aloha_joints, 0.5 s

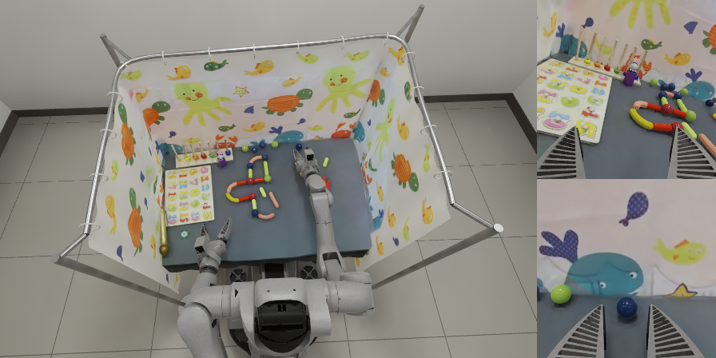R joints -57 1 -5 -107 -1 -55 0, 744 -160 56, 90 8 -43, 10 -100 0, 54. L joints 141 -17 -8 -167 -16 32 -12, 354 246 95, 92 -3 -38, 10 -94 33, 119. Camera -89 28 1296, 48 -1 -88, -3 -100 -1
[2.456, -0.301, -0.145, -2.908, -0.284, 0.556, -0.213, 0.99, -0.997, 0.023, -0.091, -1.864, -0.009, -0.964, 0.006, 0.45]

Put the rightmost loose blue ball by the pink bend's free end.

[2.456, -0.301, -0.145, -2.908, -0.284, 0.556, -0.213, 0.99, -0.868, 0.044, -0.087, -1.644, -0.009, -0.916, -0.006, 0.46]
